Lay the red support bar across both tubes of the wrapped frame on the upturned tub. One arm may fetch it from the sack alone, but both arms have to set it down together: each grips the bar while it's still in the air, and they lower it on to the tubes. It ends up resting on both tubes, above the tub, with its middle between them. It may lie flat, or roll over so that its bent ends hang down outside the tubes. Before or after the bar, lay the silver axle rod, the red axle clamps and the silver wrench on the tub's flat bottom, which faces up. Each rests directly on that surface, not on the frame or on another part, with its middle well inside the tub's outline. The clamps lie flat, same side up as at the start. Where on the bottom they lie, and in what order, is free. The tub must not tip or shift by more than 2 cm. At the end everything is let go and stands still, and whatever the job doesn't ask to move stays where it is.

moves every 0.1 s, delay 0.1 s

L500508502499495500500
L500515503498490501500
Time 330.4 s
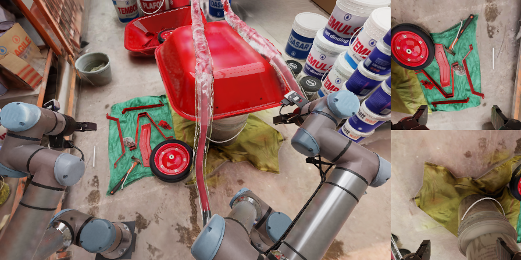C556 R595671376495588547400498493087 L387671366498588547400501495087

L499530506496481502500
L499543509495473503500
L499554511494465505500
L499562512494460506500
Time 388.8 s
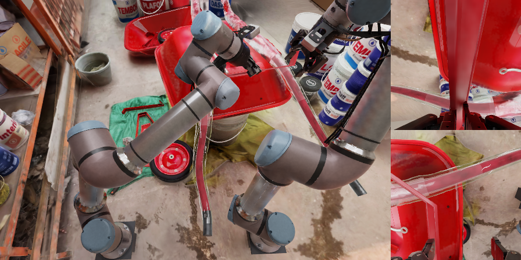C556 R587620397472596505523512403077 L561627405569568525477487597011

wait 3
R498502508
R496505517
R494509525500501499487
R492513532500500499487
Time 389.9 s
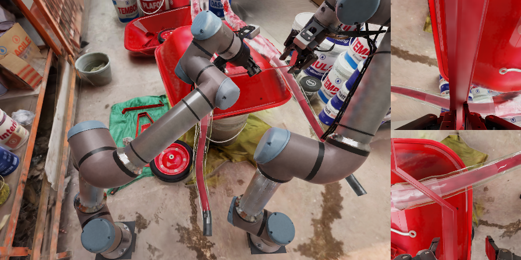C556 R585624406472596505523512403059 L561627405569568525477488597011

R496518516500500500481
R497512510500500500485
R498506505501500500460
R498502502501500500464
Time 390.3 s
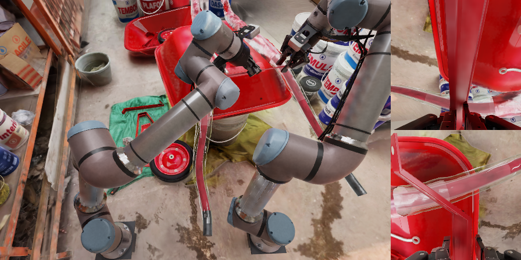C556 R584629410472596505523512403036 L561627405569568525477488597011

R499501501500500500464
R499500500500500500464
R499499499500500500476
R499499499500500500488
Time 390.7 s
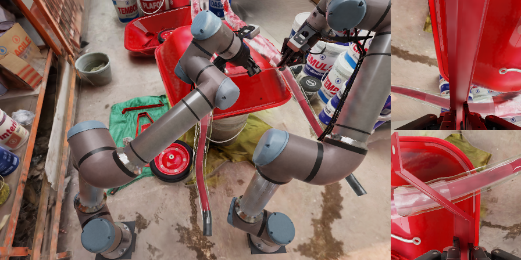C556 R584630411472596505523512403011 L561627405569568525477488597011

R499499499500500500488
R499499499500500500488
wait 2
R497502509 L498503509
R495504518 L496505518
R493508529 L494508529
R492511537 L493511537
R491513540 L492514540
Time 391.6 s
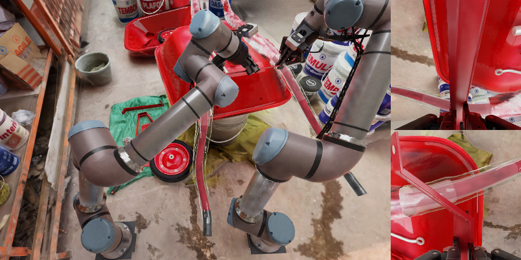C556 R582630415472596506522512403011 L560628409569568525477487597011

R490516540 L491516540
R492519533 L493519534
R493521526 L494522527
R496519518 L497519518
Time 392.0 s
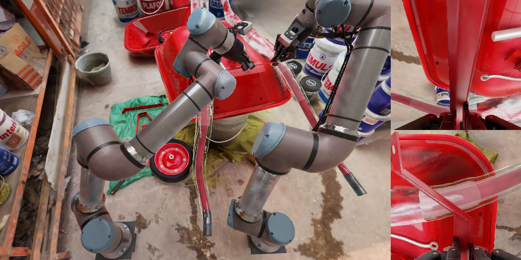C556 R580633423472596506522512403011 L558631417569568525477487597011

R498517511 L499517511
R499515506 L500515506
R500512503 L501512503
R500508501 L501508501
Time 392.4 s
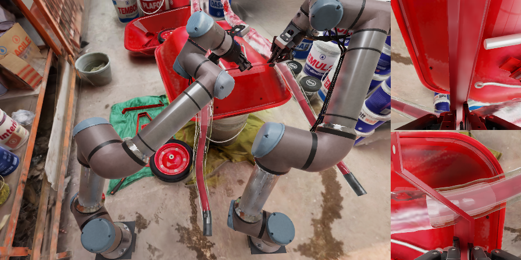C556 R580638426472596505522512403011 L557636421569568525477488596011

R500504500 L500505500
R499502500 L500503500
L501502500
hold
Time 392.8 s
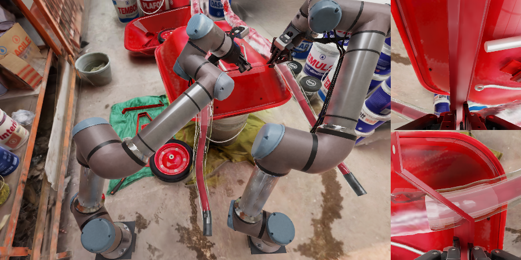C556 R580639426472596506522512403011 L557637421569568525477487596011

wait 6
R500502500 L500502500
R500503500 L500503500
R500503500 L500503500
R500503500 L500503500
R499503500 L500503500
R499502500 L500503500
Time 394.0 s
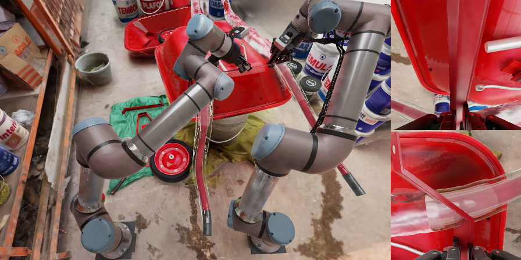C556 R580639426472596506522512403011 L557637421569568525477488597011

L500502500
L500502500
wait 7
R499502500500500500540 L500502500500500500540
R499502500500500500540 L500502500500500500540
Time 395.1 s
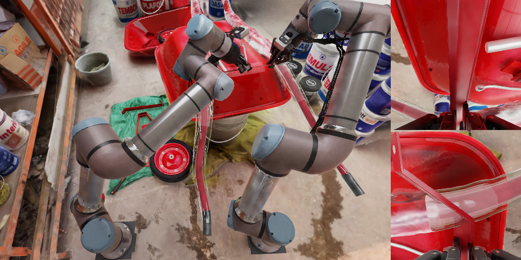C556 R580639426472596506522512403011 L557637421569568525477487597011

R499502500500500500540 L500502500500500500540
R499501500500500500540 L500502500500500500540
R502495495500500500540 L497492498500500500540
R503488490500500500532 L494484496500500500532
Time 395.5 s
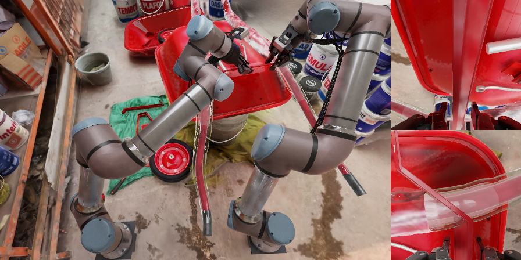C556 R579640426472596506522512403051 L557638421569568525477488597050

R505482483500500500529 L490475494500500500529
R507478476500500500528 L485467491500500500528
R510477464500500500522 L474460487500500500521
R513477453500500500514 L463456483500500500514
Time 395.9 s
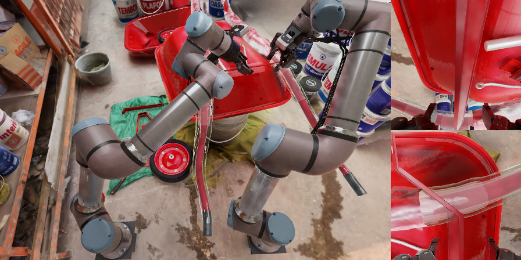C556 R580636422472596506523512403076 L555633419569568525477488597077

R515477444 L455453479
R516479439 L449452477
R514481443 L451456478
R513484448 L455462480
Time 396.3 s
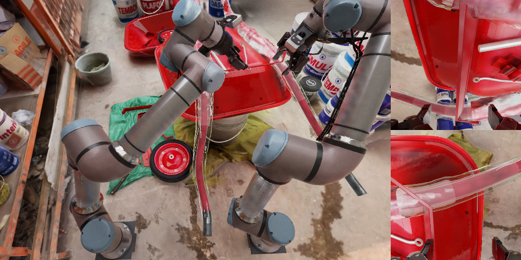C556 R584630409472596506523513403079 L545622414569568525478488597080

R509489463 L467473485
R506493476 L478481490
R504497487 L487489494
R502499493 L493494497
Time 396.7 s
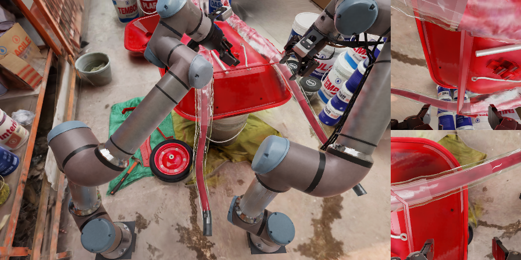C556 R585627400472596506523513403079 L538616411569568524478488597080

R502500497 L495496498
R502500498 L497497499
L498498499
L499498500
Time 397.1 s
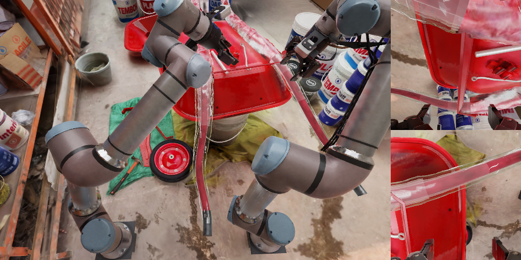C556 R586627400472596506523512403079 L537615411569568525478488597080

hold
hold
hold
hold
hold
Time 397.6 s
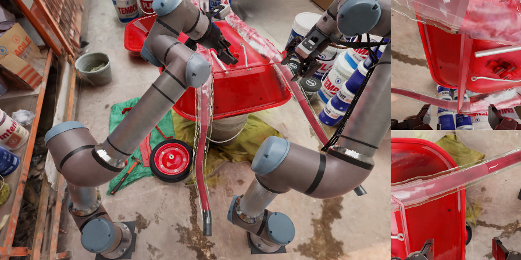C556 R586627399472596506523512403079 L536615410569568525477488597080

hold
L501502501
L500502501
L500502500
hold
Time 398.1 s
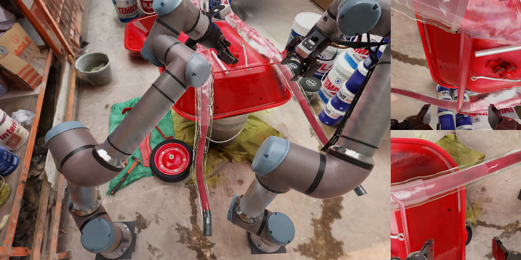C556 R586627399472596506523512403079 L537615411569568525477488597080

hold
hold
hold
hold
L499498499
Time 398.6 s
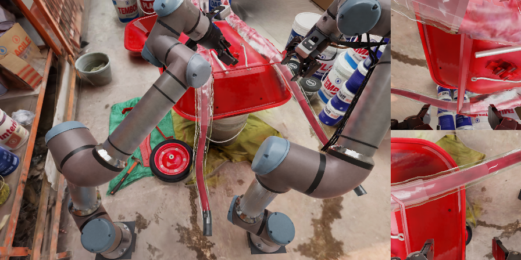C556 R586627400472596506523512403079 L537616411569568525477488597080

L499498499
hold
hold
hold
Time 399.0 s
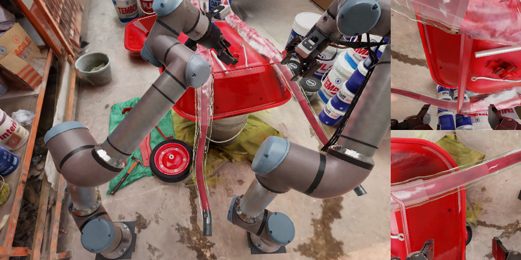C556 R586627400472596506523512403079 L536615410569568525477488597080

hold
hold
hold
hold
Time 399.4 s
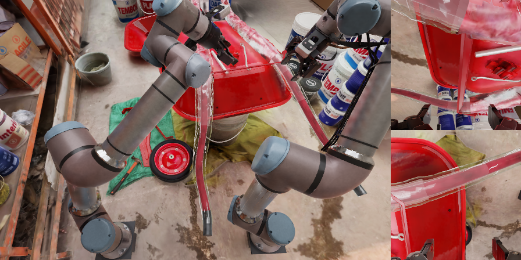C556 R586627400472596506523512403079 L536615410569568525477488597080

done
